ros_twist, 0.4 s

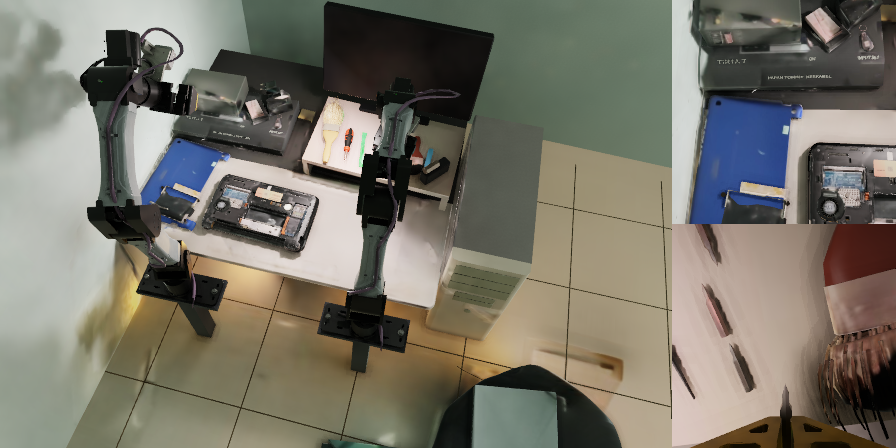R 413 -217 128, 17 -2 -99, -21 -98 -1, 3. L 276 275 375, 62 -2 -78, 0 -100 2, 94. Camera -473 -274 1284, 49 12 -86, 23 -97 0

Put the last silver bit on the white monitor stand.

right_twist: {linear: {x: 0.139, y: -0.010, z: -0.016}, angular: {x: -0.05, y: -0.05, z: 0.33}}
right_gripper: {position: 0.000}
left_twist: {linear: {x: 0.000, y: 0.000, z: 0.000}, angular: {x: 0.00, y: 0.00, z: 0.00}}
left_gripper: {position: 0.094}
